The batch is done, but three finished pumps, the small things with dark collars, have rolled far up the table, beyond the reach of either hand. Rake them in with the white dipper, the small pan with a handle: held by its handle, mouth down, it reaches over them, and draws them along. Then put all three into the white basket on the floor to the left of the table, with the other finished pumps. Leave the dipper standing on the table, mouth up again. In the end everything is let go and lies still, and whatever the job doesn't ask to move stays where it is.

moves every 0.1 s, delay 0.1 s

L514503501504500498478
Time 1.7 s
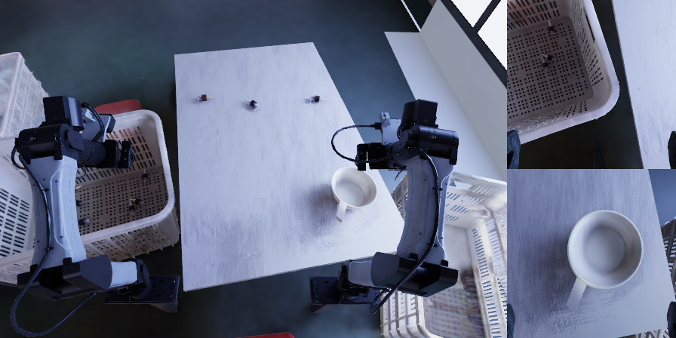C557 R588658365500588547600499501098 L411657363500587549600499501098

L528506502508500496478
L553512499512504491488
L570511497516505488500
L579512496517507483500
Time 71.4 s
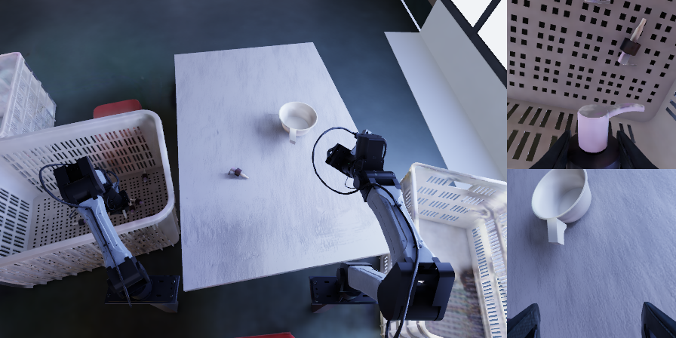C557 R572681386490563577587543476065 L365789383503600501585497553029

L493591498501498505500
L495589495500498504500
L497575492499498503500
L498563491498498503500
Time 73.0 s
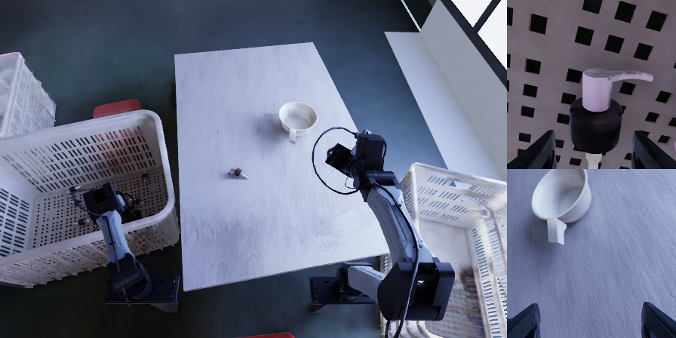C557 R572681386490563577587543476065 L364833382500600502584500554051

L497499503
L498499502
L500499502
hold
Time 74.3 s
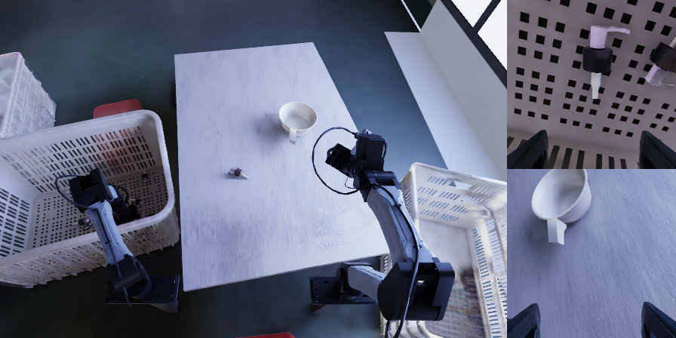C557 R572681386490563577587543476066 L364805380499600500584500555061

L500406501
L502407497498500498500
L503406497498500498500
L503405496497500498500
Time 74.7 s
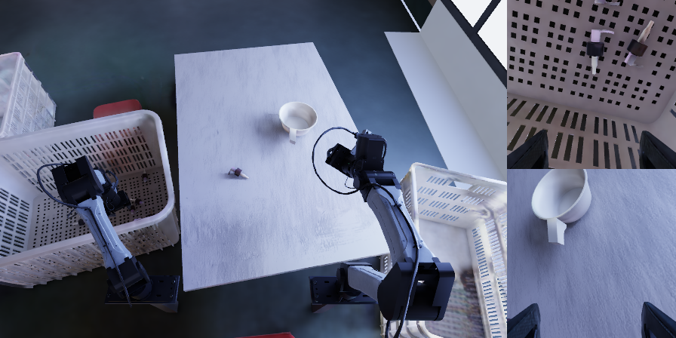C557 R572681386490563577587543476066 L364781382499600501584500555061

L505405494497500498500
L506406491496501497500
L509405494497504497500
L512403497498506498500
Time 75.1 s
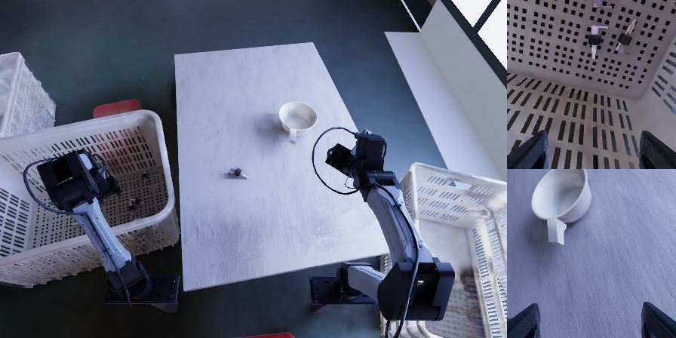C557 R572681386490563577587543476066 L363754382499600500584500555061

L527406500500515498500
L540411501501524498500
L561427505502536497500
L573441509503544497500
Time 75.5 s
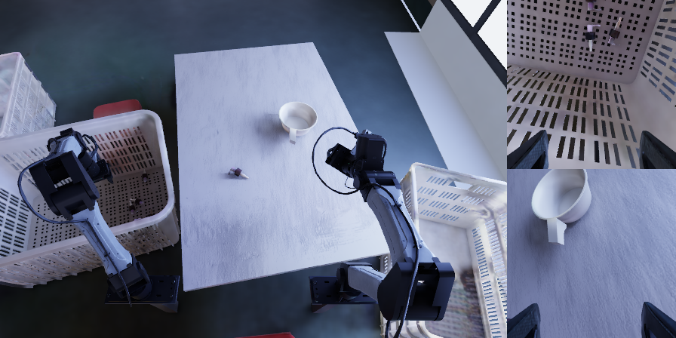C557 R572681386490563577587543476066 L368728384499600502589500545061

L580460510504550496500
L582473509505552495500
L583484507505553495500
L583489506505553495500
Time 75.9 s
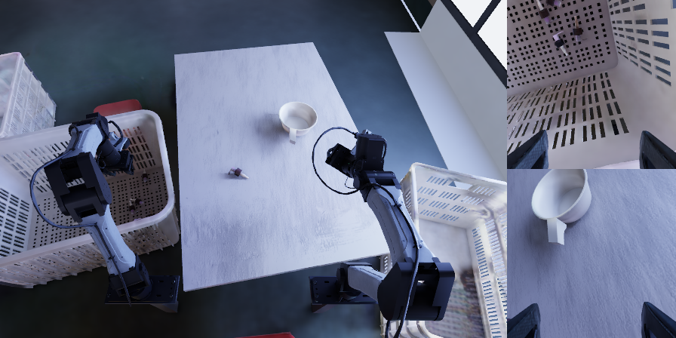C557 R572681386490563577587543476066 L391718389503600504600498499061

L583489508507554495500
L582488510508554494500
L581487511510554494500
L581487512510554493500
